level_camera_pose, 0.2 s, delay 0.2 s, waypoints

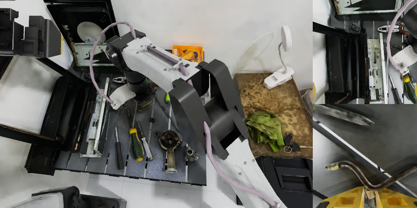R -78 545 303, 2 100 -2, -58 3 82, 9. L -253 236 254, 3 88 48, 100 1 -8, 94. Camera 558, -5 88 46, 100 6 0
R480636326502600498442503582009 L437559313503588548600501492094

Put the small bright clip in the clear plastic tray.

R487623331499600503459497591005 L437559314
